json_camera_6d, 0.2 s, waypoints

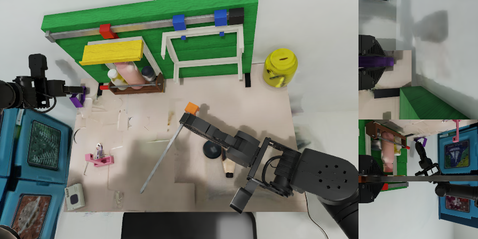R 18 3 600, -84 -44 32, -19 -32 -93, 10. L -399 -112 976, 20 -7 98, 98 -4 -20, 18. Camera 829, -21 -32 -93
{"right": {"position": [0.018, 0.003, 0.600], "rotation": [-0.514, 0.838, -0.184, -0.187, -0.319, -0.929], "gripper": 0.010}, "left": {"position": [-0.399, -0.112, 0.976], "rotation": [-0.057, -0.997, -0.060, 0.978, -0.044, -0.202], "gripper": 0.018}}

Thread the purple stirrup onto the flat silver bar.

{"right": {"position": [0.010, -0.009, 0.588], "rotation": [-0.456, 0.863, -0.217, -0.057, -0.272, -0.961], "gripper": 0.000}, "left": {"position": [-0.401, -0.112, 0.956], "rotation": [-0.057, -0.996, -0.061, 0.978, -0.044, -0.204], "gripper": 0.000}}
